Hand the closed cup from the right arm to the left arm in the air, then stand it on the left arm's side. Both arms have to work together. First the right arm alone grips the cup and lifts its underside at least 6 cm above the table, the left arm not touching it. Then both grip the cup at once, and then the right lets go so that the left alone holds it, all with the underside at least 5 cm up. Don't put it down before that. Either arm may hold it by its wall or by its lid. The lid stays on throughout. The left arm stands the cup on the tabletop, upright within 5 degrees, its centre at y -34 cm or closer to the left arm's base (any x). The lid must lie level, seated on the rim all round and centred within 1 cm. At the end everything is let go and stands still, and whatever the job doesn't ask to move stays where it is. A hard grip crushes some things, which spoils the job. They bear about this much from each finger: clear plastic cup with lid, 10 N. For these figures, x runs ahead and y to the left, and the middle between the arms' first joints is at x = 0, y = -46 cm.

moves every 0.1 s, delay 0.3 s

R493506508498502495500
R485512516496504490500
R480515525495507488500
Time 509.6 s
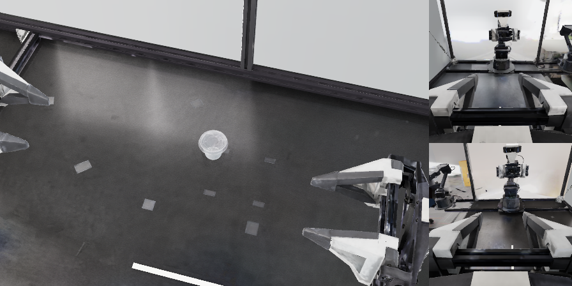C554 R526655343403493523522504597060 L448653371597495477477498403061

R477514530495508488500
R479512528495507490500
R481513529495508490500
R481513531495508490500
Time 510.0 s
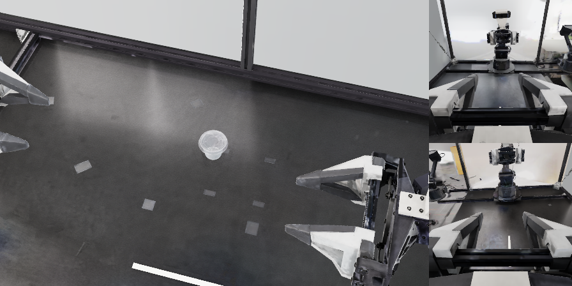C554 R521661347404506527527505596060 L448653371597495477477498403061

R482512529495507491500
R484512530495507492500
R484512532495508492500
R486512531495507492500
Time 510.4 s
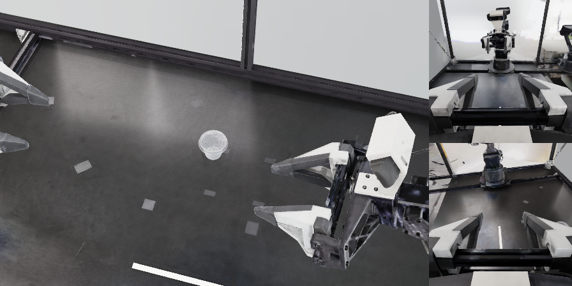C554 R515668357409522534537507593060 L448654371597495477477498403061

R487512531495507492500 L502507506500498501500
R487513533494507491500 L504515511500495501500
R488512531494507492500 L505517514500494501500
R490511532494507493500 L507523518500493502500
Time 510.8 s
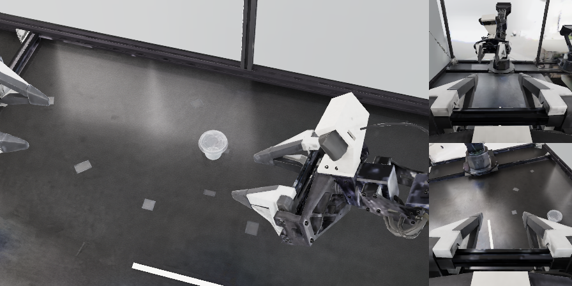C554 R510675365415534539544509589060 L448654371597495477477498403061

R490511532494507493500 L509529524500491503500
R491512532494508493500 L510532527501490504500
R491513533493508492500 L510531525501490503500
R492514534494507491500 L510530523500491503500
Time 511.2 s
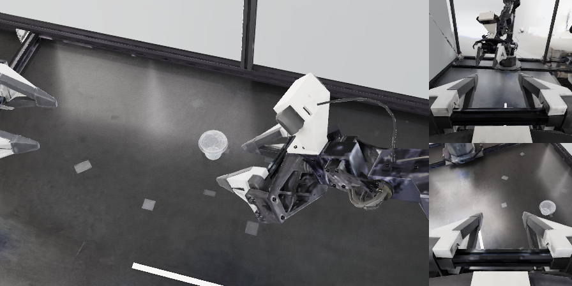C554 R506682375423548542552510585060 L449659374598496482482497402061

R493511533495506492500 L509527520500492503500
R495513533494507493500 L508524520500493503500
R495514534493507492500 L508523518500493503500
R496511530494506493500 L507520516500494502500
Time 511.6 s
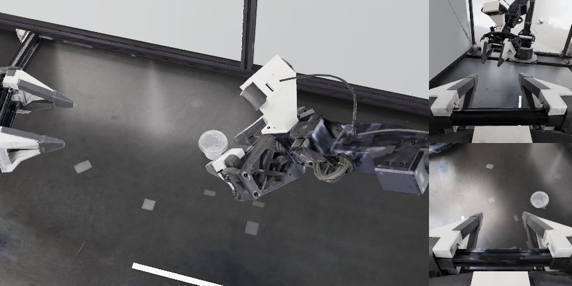C554 R503692386435563543562511578060 L453671384600501495495497400061

R496511531493507492500 L508520515500495502500
R496512532491507491500 L509520517501494502500
R498512531488507489500 L509519517500494503500
R500511529487507489500 L509517515500495502500
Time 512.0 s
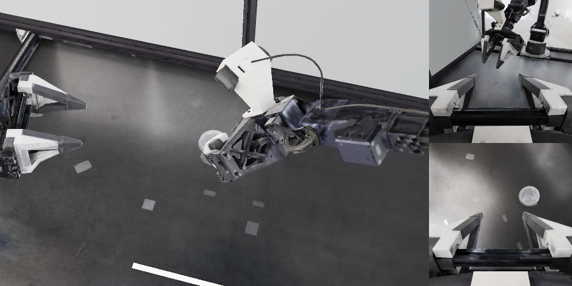C554 R502700396447575540569510572060 L456678390600504503503497400061

R500507525486505490500 L508514513500496501500
R499504522486504491500 L509510512500496501500
R499501519485503492500 L509506510
R499499516485503493500 L508504509500498500500
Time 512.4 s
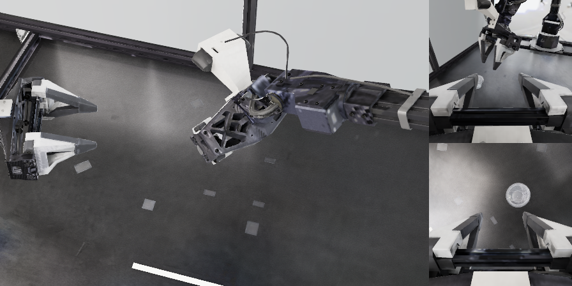C554 R501709405463588530576510564060 L458686395599508509509497400061

R499493512491502496500 L506501507
R499491511491502497500 L505500505500498499500
R498490510490501497500 L505500505
R499490510491501497500 L505499504
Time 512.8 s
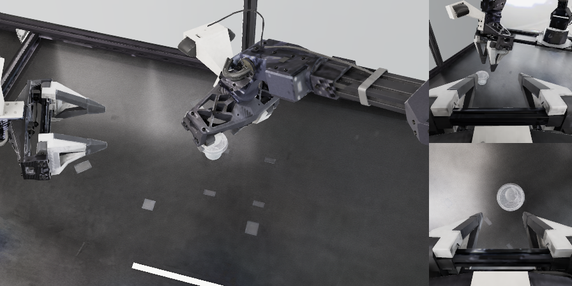C554 R501715410476596512580513559060 L460690398599511512512497401061

R500489509491502496500 L505498504
R500488509490503496500 L505499504501499499500
R499487508492503497500 L504498504
R499487509497502500500 L503496503
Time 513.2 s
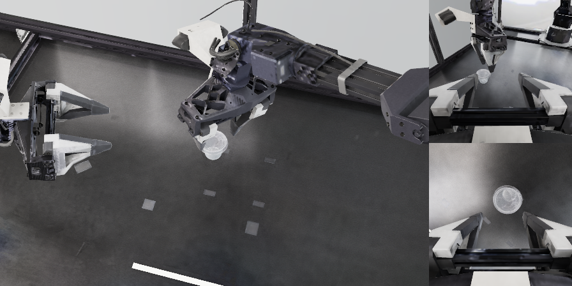C554 R501717412483599499582515555060 L462692399598512513514497401061

R499487509 L502496503
R498485508502501502500 L502496503
R498484506502501502500 L502495502
R499483506502501503500 L502495501
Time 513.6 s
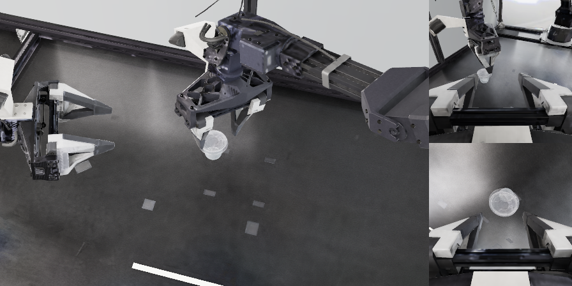C554 R501719413489599489584515552060 L462693400598512514514497401061

R499482506503500503500 L501496501
R499482506503500503500 L500497501
R499483505503500503500 L500497501
R499483504503500502500
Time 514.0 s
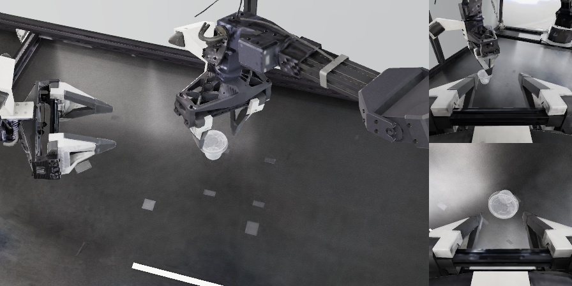C554 R501719414489599488584515551060 L463692400598512514514497401061

R499484504502500502500
R499488503
R499493501
R500497500
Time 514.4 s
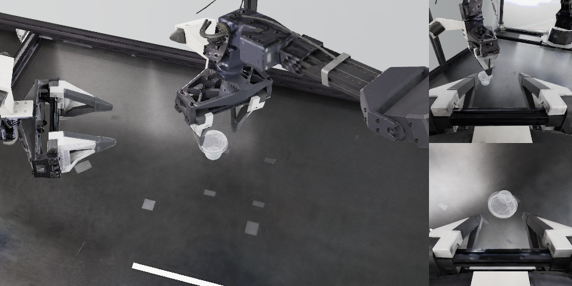C554 R501718415488599489585516551060 L463692400598511514515498401061

hold
hold
hold
hold
